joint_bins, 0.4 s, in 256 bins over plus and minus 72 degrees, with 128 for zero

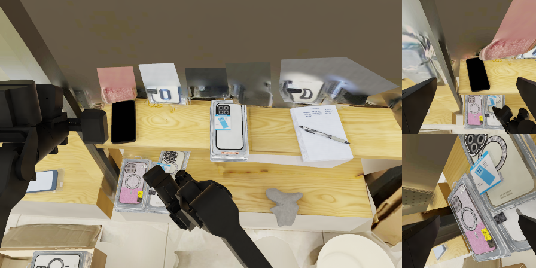R joints 45 149 60 47 5 89, 362 102 110, 60 45 -66, -46 -48 -75, 86. L joints 0 69 73 -44 1 1, 352 229 543, 77 -1 -64, -2 -100 0, 86. Camera -1 -49 1100, 49 2 -87, 2 -100 -1

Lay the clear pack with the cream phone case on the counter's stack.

124 136 136 133 126 142 255 128 128 128 128 128 128 255
